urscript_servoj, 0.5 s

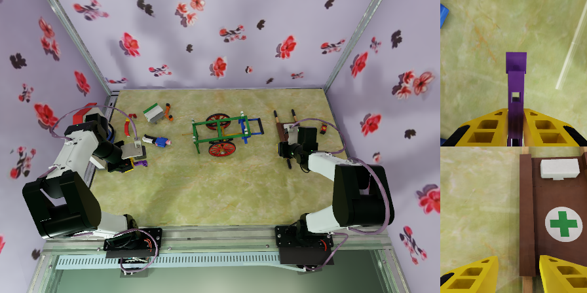R joints 1 86 34 2 -6 -4, 356 -293 48, 65 9 -76, 11 -99 -3, 36. L joints 14 84 62 -66 15 89, 250 328 113, 8 -24 -97, -96 -27 -1, 12. Camera -106 -5 847, 50 -1 -86, -1 -100 0
servoj([0.0091, 1.5076, 0.5997, 0.0428, -0.1052, -0.0750]) # right
rq_move(156) # right
servoj([0.2369, 1.4691, 1.0740, -1.1524, 0.2596, 1.5555]) # left
rq_move(223) # left

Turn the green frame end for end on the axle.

servoj([0.0039, 1.5092, 0.6002, 0.1217, -0.0751, -0.0710]) # right
rq_move(153) # right
rq_move(255) # left
